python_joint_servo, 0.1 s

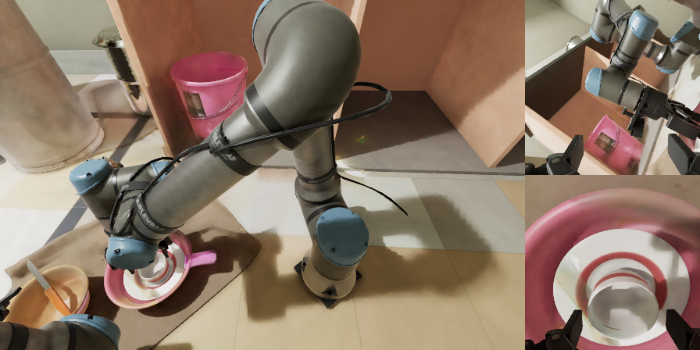R joints -27 -103 -116 -54 101 71, 297 85 56, -17 2 -99, -14 -99 1, 87. L joints -31 -108 -118 -147 54 244, 337 307 232, 7 -98 18, -54 -19 -82, 87. Camera -128 -12 692, 57 -39 -72, -59 -81 -3
right.servo_j([-0.469, -1.804, -2.024, -0.938, 1.761, 1.231])
right.gripper.move(0.087)
left.servo_j([-0.546, -1.885, -2.052, -2.566, 0.936, 4.257])
left.gripper.move(0.087)

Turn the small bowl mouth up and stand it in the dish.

right.servo_j([-0.473, -1.703, -1.997, -1.063, 1.761, 1.227])
right.gripper.move(0.088)
left.gripper.move(0.088)
